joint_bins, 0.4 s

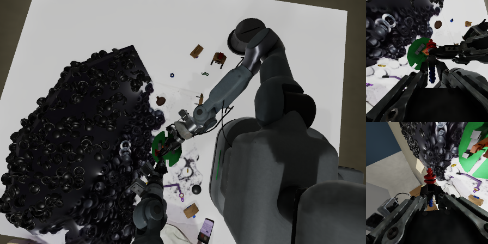R joints -68 34 -18 121 145 5 1, 345 -10 326, 58 73 -37, -53 0 -85, 14. L joints -43 -48 105 -120 -128 20 -15, 335 10 333, 6 -49 -87, -59 -72 37, 18. Camera 246 -89 1187, 2 -12 -99, -99 -16 0

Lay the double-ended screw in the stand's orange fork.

128 128 128 128 128 128 128 73 128 128 128 128 128 128 128 0
